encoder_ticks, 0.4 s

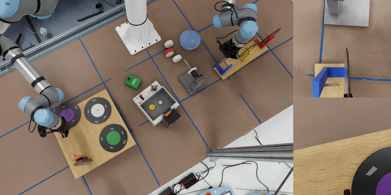R joints 74 -106 105 -70 129 128, 415 -722 134, 3 0 -100, -97 22 -3, 0. L joints -56 -112 -108 -79 -127 42, 519 368 194, 0 0 -100, -100 -6 0, 4. Camera 787 -377 1445, -22 13 -97, 50 86 0
2893,847,3247,1247,3521,3501,0,1410,777,814,1146,606,2530,4

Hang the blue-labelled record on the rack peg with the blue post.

2893,847,3247,1247,3521,3501,0,1401,769,827,1140,602,2530,0
